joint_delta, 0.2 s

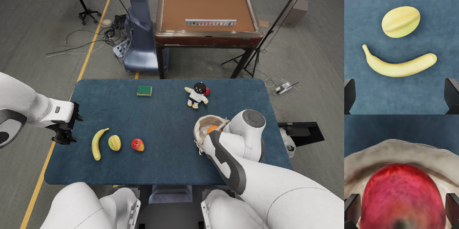R joints -16 -27 18 -173 13 146 95, 295 -266 119, -2 -1 -100, -47 88 0, 79. L joints -47 -74 53 -148 50 86 20, 307 389 294, 0 -1 -100, -100 -4 0, 83. Camera 133 -16 848, 41 2 -91, 1 -100 -1

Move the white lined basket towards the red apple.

R503399480521490378482501 L500500500500500500500501
